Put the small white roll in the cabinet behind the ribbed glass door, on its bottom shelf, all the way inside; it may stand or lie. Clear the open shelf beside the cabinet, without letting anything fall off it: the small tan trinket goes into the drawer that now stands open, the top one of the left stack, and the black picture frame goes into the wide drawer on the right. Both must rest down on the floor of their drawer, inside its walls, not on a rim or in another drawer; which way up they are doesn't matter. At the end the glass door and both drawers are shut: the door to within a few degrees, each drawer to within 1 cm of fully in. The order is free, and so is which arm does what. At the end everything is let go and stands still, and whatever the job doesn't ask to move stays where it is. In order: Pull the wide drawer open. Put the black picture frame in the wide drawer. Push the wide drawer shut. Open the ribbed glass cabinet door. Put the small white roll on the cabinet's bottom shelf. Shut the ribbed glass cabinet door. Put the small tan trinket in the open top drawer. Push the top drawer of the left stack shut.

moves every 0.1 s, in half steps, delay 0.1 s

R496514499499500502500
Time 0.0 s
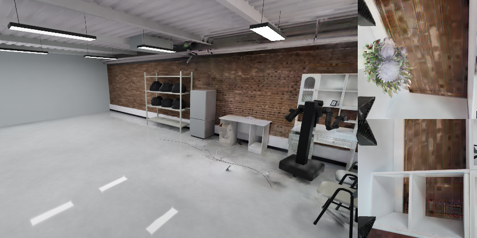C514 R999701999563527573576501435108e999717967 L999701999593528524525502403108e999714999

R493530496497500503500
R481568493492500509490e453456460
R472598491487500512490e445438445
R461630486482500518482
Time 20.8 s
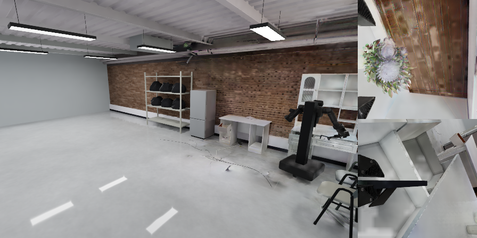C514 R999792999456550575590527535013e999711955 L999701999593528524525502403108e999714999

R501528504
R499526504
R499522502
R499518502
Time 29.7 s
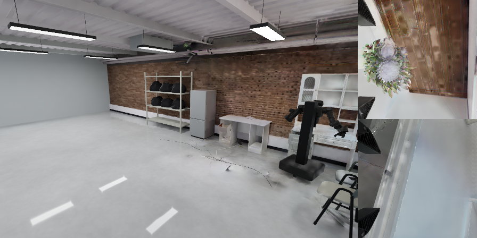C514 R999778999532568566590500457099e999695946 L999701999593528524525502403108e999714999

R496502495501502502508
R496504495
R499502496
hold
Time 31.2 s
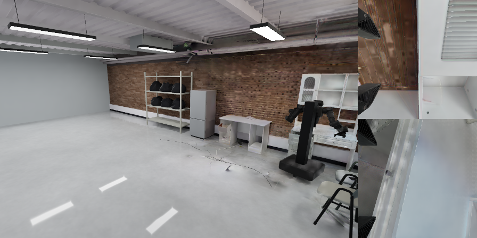C514 R999779999532568566590500456108e999695946 L999668999597485519520501402069e999720999

L543354496511492459481e568518553
L541356490512486463491e567510560
L540358474514482469494
L539356468514476471500
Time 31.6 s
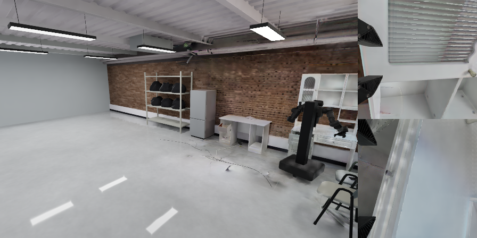C514 R999779999532568566590500456108e999695946 L999639999587459528532502405051e999723999

L536352458514472475500
L538354451512468478500
L534350444515464479500
L537352439513466482500e663408596
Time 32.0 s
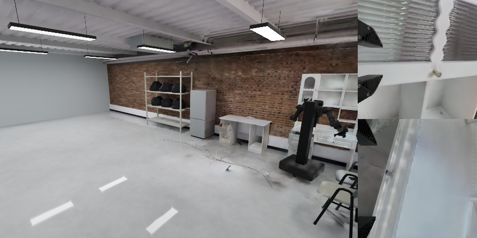C514 R999779999532568566590500456108e999695946 L999612999569444547557502418049e999717999

L531360443513470482500e654396572
L529374450514470483500
L522412462509480489500
L518442470507490494500
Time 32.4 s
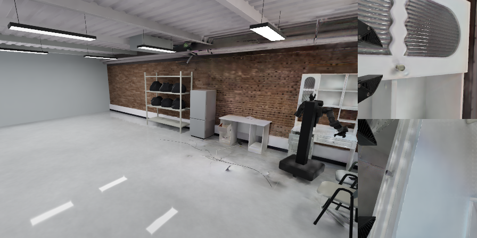C514 R999779999532568566590500456108e999695946 L999587999550434555574500433049e999700999

L507474490501494498500
L505492494
hold
hold
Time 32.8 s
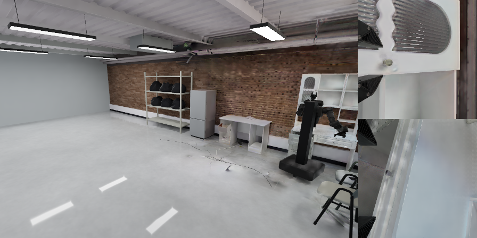C514 R999779999532568566590500456108e999695946 L999585999549433556575500434049e999696999

hold
L506490507
L515482515
L523470522502502499494
L527462530502500499494
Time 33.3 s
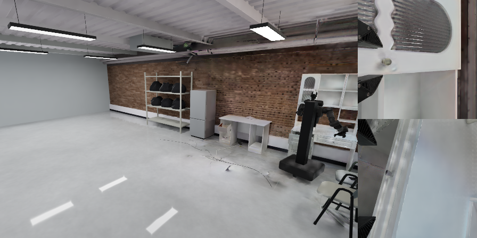C514 R999779999532568566590500456108e999695946 L999581999550433555574500433046e999692999

L527460536500498500494
L528458533
L524466526
L519472522
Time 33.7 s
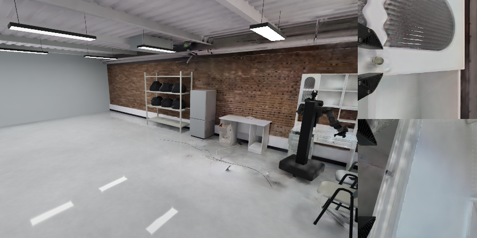C514 R999779999532568566590500456108e999695946 L999575999549433556575500434042e999688999

L511486509500500500460
L503494503499500498460
L499498498500500500469
L501500498500502500484
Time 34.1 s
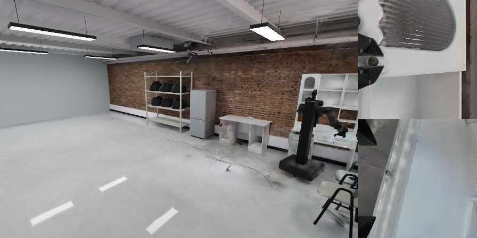C514 R999779999532568566590500456108e999695946 L999573999549433556575500434018e999686999

L501500498500502500483
L501500498500502500483
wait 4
L490500488500508500490
L479500479500514500490
L453500461502526499490
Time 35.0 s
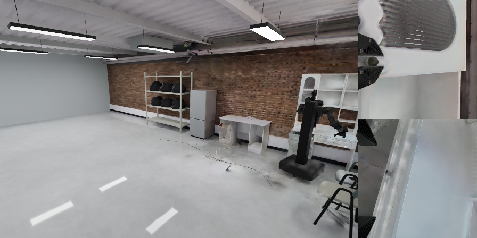C514 R999779999532568566590500456108e999695946 L999573999551433554572500431018e999687999

L434498451502534499490
L418500449500538500490
L413500452499540498490
L409500460499540498490e492506500
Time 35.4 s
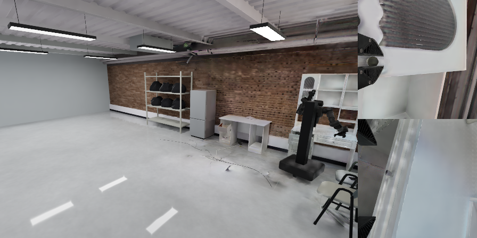C514 R999779999532568566590500456108e999695946 L999573999564433538551500414018e999689999

L407500467499540498490e489494512
L407500475502540499490
L407500481502538499490
L405500490502538499490e433492542
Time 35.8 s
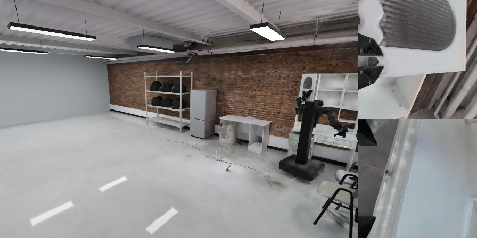C514 R999779999532568566590500456108e999695946 L999573999572433518523499403018e999689999

L403500495502540499490e401506547
L403502503500540500490
L405502509500538500490
L406502519501538502490
